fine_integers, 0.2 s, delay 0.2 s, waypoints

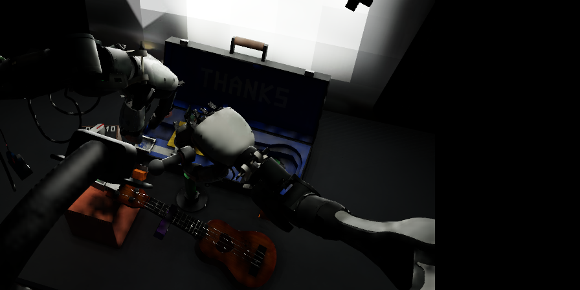R 425 48 152, -32 84 -44, 57 55 61, 30, tips -48 -98 66, -48 -43 71, -30 -74 2, -42 -74 -12, -52 -71 -29. L 406 113 220, -28 -9 -96, 95 -19 -26, 34, tips 11 -98 78, 11 -39 79, 18 -73 14, 36 -72 6, 55 -70 -2. Camera -148 -204 938, 60 20 -77, 31 -95 0
42474,4752,15226,-5005,-22043,-11645,2955,-4830,-9820,6553,-4799,-4287,7089,-2983,-7435,216,-4159,-7370,-1157,-5215,-7132,-2939,40554,11273,22030,-23101,-19198,4124,3356,1050,-9847,7779,1097,-3923,7941,1835,-7290,1437,3632,-7228,553,5530,-7046,-170

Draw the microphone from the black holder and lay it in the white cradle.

41449,4953,15252,-8438,-21578,-13032,1150,-4830,-9830,6555,-4799,-4286,7089,-2984,-7435,216,-4159,-7370,-1157,-5215,-7132,-2939,40661,9734,20942,-21238,-22746,3995,3052,1047,-9873,7784,1094,-3905,7946,1834,-7290,1437,3632,-7228,554,5530,-7046,-170
